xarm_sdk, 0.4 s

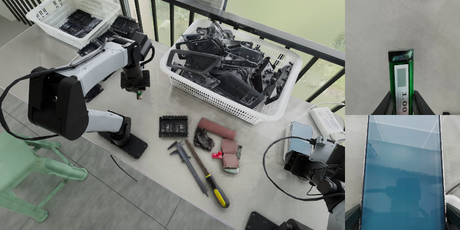R 255 -273 56, 58 14 -80, 21 -98 -1, 76. L 182 352 82, 11 9 -99, 60 -80 -1, 19. Camera -114 2 695, 39 26 -88, 54 -84 -1
right.set_servo_cartesian([255.1, -272.7, 56.0, -178.9, -36.7, 11.3])
right.set_gripper_position(659)
left.set_servo_cartesian([182.2, 352.0, 81.9, -179.6, -8.1, 37.1])
left.set_gripper_position(162)

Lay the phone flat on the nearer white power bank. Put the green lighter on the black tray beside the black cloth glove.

right.set_servo_cartesian([260.4, -271.6, 66.1, -179.0, -38.3, 11.3])
right.set_gripper_position(308)
left.set_servo_cartesian([195.4, 302.8, 101.7, -179.3, -11.1, 39.0])
left.set_gripper_position(0)
